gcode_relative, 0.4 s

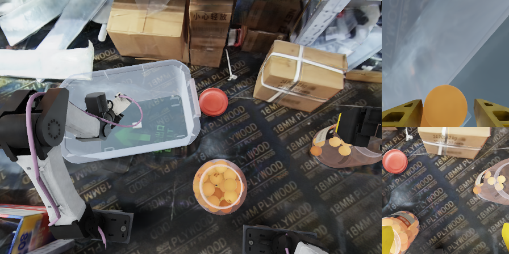R 276 -322 481, 45 -2 -89, -2 -100 1, 94. L 409 354 51, 60 22 -77, -47 -69 -56, 46. Camera 142 0 844, 26 3 -96, 10 -100 0

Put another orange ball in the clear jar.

T2 G91 G1 X0.5 Y0.3 Z-0.7 A0.0 B0.0 C0.0 S46.3
